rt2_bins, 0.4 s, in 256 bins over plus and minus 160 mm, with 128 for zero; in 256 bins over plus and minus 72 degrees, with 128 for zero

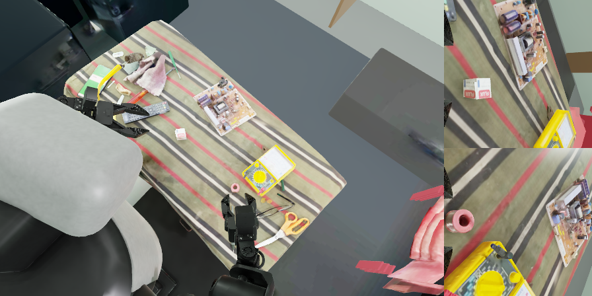R 314 -124 43, 56 55 -62, 70 -71 0, 49. L 300 265 84, 62 -60 -50, -70 -71 -1, 55. Camera 151 -199 946, 27 23 -94, 65 -76 0

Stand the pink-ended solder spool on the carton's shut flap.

0 131 131 124 128 128 128 121 128 128 128 128 128 128 101
